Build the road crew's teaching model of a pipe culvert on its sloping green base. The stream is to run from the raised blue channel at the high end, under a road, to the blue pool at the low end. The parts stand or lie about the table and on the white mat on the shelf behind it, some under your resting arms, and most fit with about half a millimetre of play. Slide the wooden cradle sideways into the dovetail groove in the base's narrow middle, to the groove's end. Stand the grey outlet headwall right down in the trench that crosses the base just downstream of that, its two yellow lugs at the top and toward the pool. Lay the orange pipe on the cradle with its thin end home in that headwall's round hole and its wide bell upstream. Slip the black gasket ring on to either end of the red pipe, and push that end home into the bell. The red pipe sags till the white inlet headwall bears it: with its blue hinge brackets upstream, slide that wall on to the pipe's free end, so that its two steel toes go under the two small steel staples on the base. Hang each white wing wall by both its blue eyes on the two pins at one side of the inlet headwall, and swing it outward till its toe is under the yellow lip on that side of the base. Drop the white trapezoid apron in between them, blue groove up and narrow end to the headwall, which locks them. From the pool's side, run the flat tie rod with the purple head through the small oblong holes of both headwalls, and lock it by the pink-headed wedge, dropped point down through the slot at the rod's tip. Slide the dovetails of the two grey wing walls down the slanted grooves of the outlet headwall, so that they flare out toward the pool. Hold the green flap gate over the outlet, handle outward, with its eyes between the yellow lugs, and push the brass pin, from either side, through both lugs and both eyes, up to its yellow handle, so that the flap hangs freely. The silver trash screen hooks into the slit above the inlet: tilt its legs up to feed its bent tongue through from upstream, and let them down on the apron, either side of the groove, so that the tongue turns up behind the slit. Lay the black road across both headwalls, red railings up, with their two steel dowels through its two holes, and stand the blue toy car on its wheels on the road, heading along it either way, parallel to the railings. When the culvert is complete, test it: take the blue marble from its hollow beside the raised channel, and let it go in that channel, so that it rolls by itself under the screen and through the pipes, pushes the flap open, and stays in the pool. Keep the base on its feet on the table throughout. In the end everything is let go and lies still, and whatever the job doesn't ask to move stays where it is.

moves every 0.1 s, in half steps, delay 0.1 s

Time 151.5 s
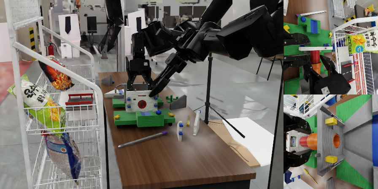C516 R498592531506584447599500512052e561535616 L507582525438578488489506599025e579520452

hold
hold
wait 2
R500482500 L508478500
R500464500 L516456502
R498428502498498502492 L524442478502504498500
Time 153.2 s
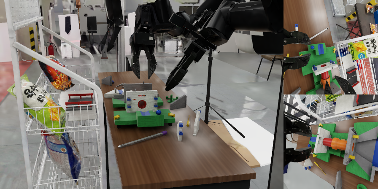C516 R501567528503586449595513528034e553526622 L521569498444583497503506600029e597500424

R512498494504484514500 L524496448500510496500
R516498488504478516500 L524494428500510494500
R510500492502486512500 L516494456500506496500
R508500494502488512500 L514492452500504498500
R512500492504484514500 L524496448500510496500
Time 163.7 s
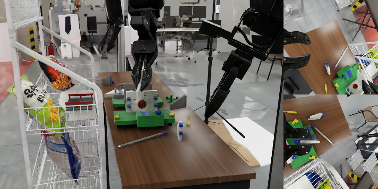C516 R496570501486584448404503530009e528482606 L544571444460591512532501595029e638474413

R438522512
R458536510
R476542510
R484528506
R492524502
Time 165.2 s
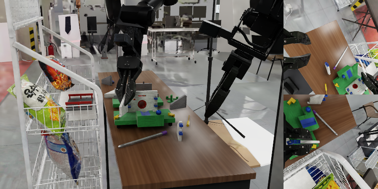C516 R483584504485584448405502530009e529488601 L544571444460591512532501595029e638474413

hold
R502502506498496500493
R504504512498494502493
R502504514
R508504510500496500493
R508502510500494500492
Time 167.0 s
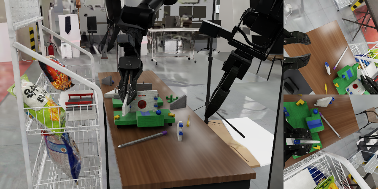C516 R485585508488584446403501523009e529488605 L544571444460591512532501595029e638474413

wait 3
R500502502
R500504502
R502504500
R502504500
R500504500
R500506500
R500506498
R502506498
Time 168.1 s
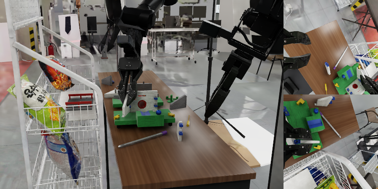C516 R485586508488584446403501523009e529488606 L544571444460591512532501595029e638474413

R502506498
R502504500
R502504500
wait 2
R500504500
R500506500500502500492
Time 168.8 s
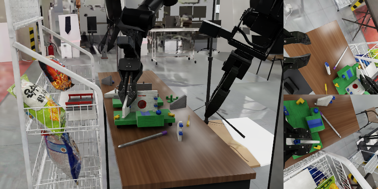C516 R485587508488584446403501523009e529489605 L544571444460591512532501595029e638474413

R500506500
R500506500500504498492
R498504500500510498492
R496502500500514500492
R496500500500512500492
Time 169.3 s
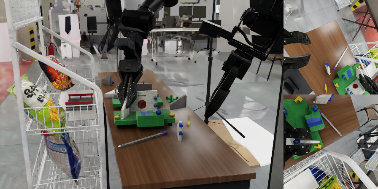C516 R485588508486584447404502528009e529490605 L544571444460591512532501595029e638474413

R496500502500512498492
R496500502500514498492
R496500502500514498492
R496500502498514500492
R496500502498514500492
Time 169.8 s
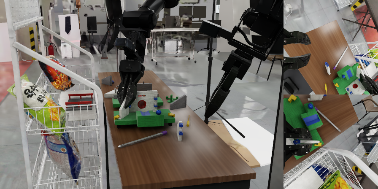C516 R483588508480584449408502539009e530491605 L544571444460591512532501595029e638474413

R498500504500514498492
R498500502500514498492
R500500502500508500492
hold
hold
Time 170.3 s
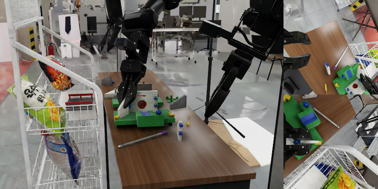C516 R483588508476584451412503548009e530493606 L544571444460591512532501595029e638474413

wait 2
R500500502500500500518
R498500502500500500518
R500500500500500500516
R500500498500500500507
hold
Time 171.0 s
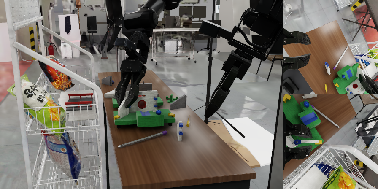C516 R483588509475584451413503548025e530492607 L544571444460591512532501595029e638474413

hold
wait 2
R500470500 L496492512502484498500
R500442500 L492486522502470496500
R492430518500494502530 L488486526504468496500
R492440542504488502530 L486492524506470498500
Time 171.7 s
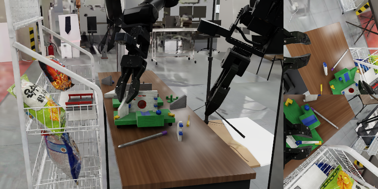C516 R483582510476584451412503548029e530489609 L543570447461592508518499598029e636475413

R492458548506490502523 L490496518504478498500
R494462548506488502538 L498504516506480498500
R498466558506486500531 L496506518508478500500
R490464570506486502523 L500508518508476498500
R494478540504490502509 L500506514504486498500
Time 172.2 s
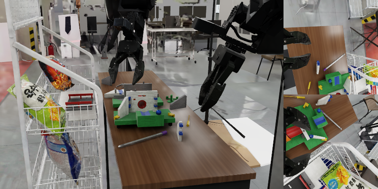C516 R482571525482587453407500537082e530479618 L540569452460592503493493600029e634477412

R496484540504490500500 L500506514504488498500
R500484556506486500500 L496508516506480498500
R489478576508486502500 L498510522508476498500
R496484542504490500500 L502508516506488498500
R498490542504490500500 L502508514506488498500
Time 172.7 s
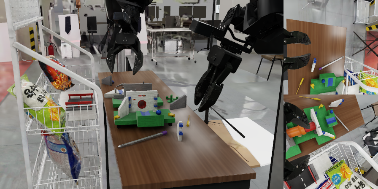C516 R480567536486588455404499528084e532474626 L539570455460592502480489597029e632478412

R498492558504484500500 L496508514508480498500
R489490576506484500500 L498510522508476498500
R496494544504490500500 L500508514504486498500
R496500542504490502500 L502508516506488498500
R498504558504484500500 L496508514506480498500
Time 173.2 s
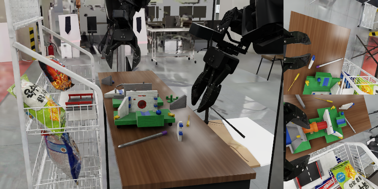C516 R480566549491590458401498516084e535471632 L538572458461592501465484592029e630480412

R491506578506484500500 L498510522508478498500
R494504546504492500500 L502508518506488498500
R494512542502492500500 L502508514504486498500
R496520554504486500500 L496508514504478498500
R491530576506486500500 L498510524506478496500
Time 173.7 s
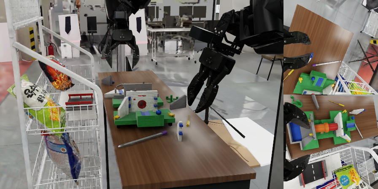C516 R479568562496592460400498504084e538470637 L536573461461592498449481584029e627483413

R496518544502492500500 L502508516504488496500
R496526540502492500500 L500506514502486496500
R498538546502488498500 L498508514502478496500
R496554562504488498500 L498510526504478496500
R496534540504494500500 L502508516502488496500
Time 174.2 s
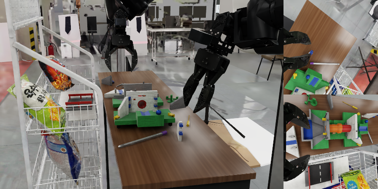C516 R477576575501593462400498492084e539473640 L535575465464593494435480573029e621488414

R498534536504494498500 L500506516502486496500
R496544540502490500500 L496506514502478494500
R498562554504490498500 L496508524502478494500e466544518
R500540534502494498500 L498506514500488496500e482530512
R496536530502494500500 L498508514502486498500
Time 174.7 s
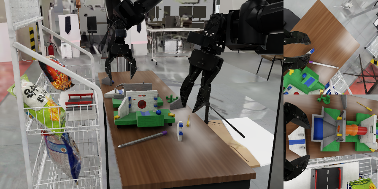C516 R477587585504594465401499485084e539479639 L534576469470595490423482561029e614495416

R496544538502490500500 L494508510500478496500
R498558552504490498500 L494508520502476494500
R498538536504494498500 L496506512502486496500
R498514516 L496508516500480496500
L492510518500468494500
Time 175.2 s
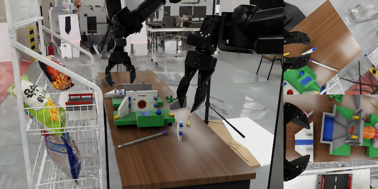C516 R476596593507594467402500479084e538486636 L533578472475596485413484547029e605501421

L492518532500466492500e418524545
L492520526496464490500e390482549
L490518522490470490500
L486512512488478494500
L488512508490482494500
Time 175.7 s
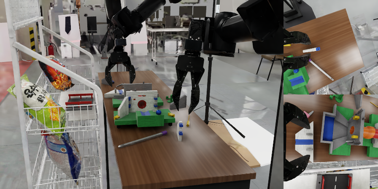C516 R476596594507594467402500478084e538486636 L532582478488597477402493519029e584503432

L492512506490484494500e442478544
L492508506490486496500e450482542
L492508504492488496500
L494510504492488494500
L496510504492488494500
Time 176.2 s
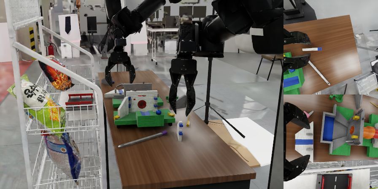C516 R476596593507594467402500478084e538486636 L530586480497595470400499506029e572500443

L496504502494494498500
L496500498
Le494488502
Le494488502
L498496500
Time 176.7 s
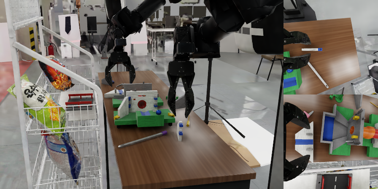C516 R476596593507594467402500478084e538486636 L530587481500594467400501502029e568499448

hold
hold
hold
hold
hold
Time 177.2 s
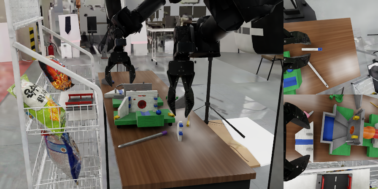C516 R476596593507594467402500478084e538486636 L530587481500594466400501502029e568498448

hold
L498516498
L498528496
L504532494
L502518496
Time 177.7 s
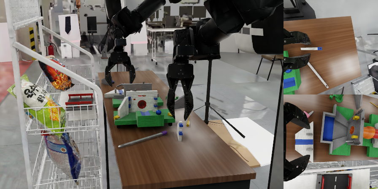C516 R476596593507594467402500478084e538486636 L529590480500594466400500502029e568500448

L500514496e494492502
L498514496e494490502
L498512498
L500514496
L502518496
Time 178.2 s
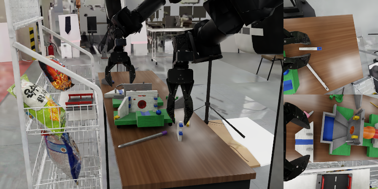C516 R476596593507594467402500478084e538486636 L529593480500594466400500502029e568500449

L502516496
L500510498
L500504500502498500471
L500502500502498500471
L500502498500500500480
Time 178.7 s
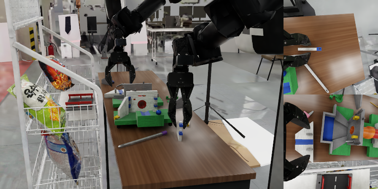C516 R476596593507594467402500478084e538486636 L529596479500594467400500501015e569502449

L502502498500500500493
L502502498500500498493
L502502498500500498493
L500502500
hold
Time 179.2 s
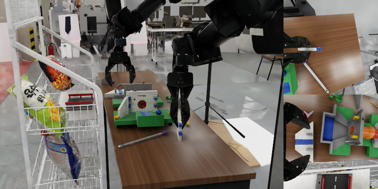C516 R476596593507594467402500478084e538486636 L529596479500594467400501501009e569501448

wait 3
L500478502502510502493
L498454506504518506493
L492448510508528508493
L492458514510534510493
L494462510510534510493
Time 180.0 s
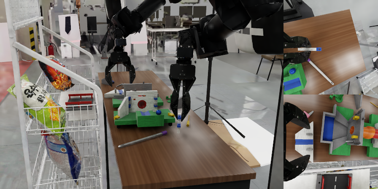C516 R476596593507594467402500478084e538486636 L529589481492596472401497517009e571496442

L496462512510534508493
L492462512510532510493
L492462512510532510493
L494462510510534510493
L492462510510534510493
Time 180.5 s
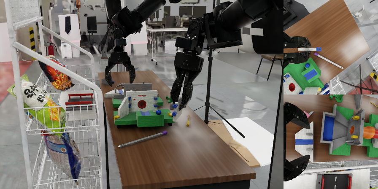C516 R476596593507594467402500478084e538486636 L528580485478596486412486545009e581489430

L492464510508534510493
L492462510508532510493
L492466510506532510493
L490472510504534510493
L490480510500536510493
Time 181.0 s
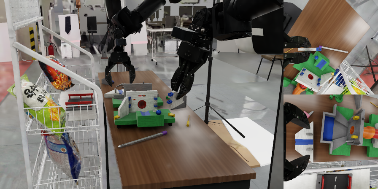C516 R476596593507594467402500478084e538486636 L527572490468595502432476569009e592482421

L490484506498534508493
L490490506494532508493
L486494506492532510493
L490498512492534508493
L490498510492534508493
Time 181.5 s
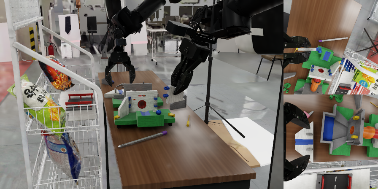C516 R476596593507594467402500478084e538486636 L526570493463593510460474588009e596478419

L488496510490534508493
L488498510490534506493
L488496512488534506493e484496508
L488496510488534506493e482496508
L488496516488534504493
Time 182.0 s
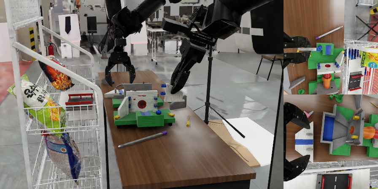C516 R476596593507594467402500478084e538486636 L525570496463592514491481598009e593475420

L488496514488534504493
L486496512488534504493
L488500510488534504493
L486500512488534504493
L488502512490534502493
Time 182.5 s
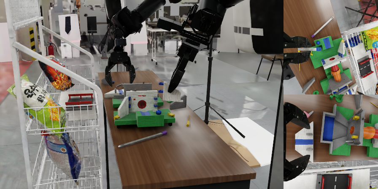C516 R476596593507594467402500478084e538486636 L524570500466593516523491597009e586472424

L486506514492536502493e472496520
L486508512492536502493e474500520
L488510516494534502493
L490510516494536500493
L490512514492536500493
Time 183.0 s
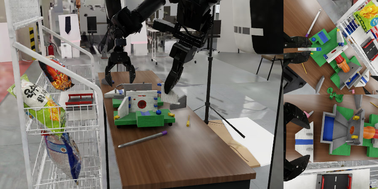C516 R476596593507594467402500478084e538486636 L522574505473594521556497582009e578470430

L486510514492534502493
L490512514494536500493
L490512512494536500493
L488512512492536502493
L490512514492536500493
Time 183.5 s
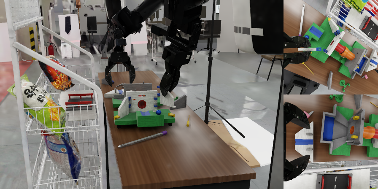C516 R476596593507594467402500478084e538486636 L521577508480595524578501562009e572468436

L492516510496520500493e484512518
L490518502498506502493e494520506
L498520502
L496516504
L496514506
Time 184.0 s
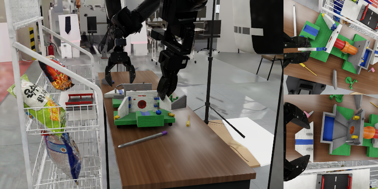C516 R476596593507594467402500478084e538486636 L519581509483596524586503552009e569470440

L496516502
L498516502500502500493
L498514502
L498506502
hold
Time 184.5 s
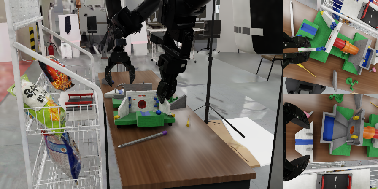C516 R476596593507594467402500478084e538486636 L519584510483596524586503551009e568472441

hold
hold
L494500504500504500493
L490502508500508500492
L490502508498508500492
L490500508498508500492
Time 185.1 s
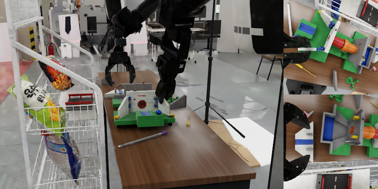C516 R476596593507594467402500478084e538486636 L518585511484596525588502548009e567472442

L488500510500508500492
L488500506500506502492
L494500502
hold
hold
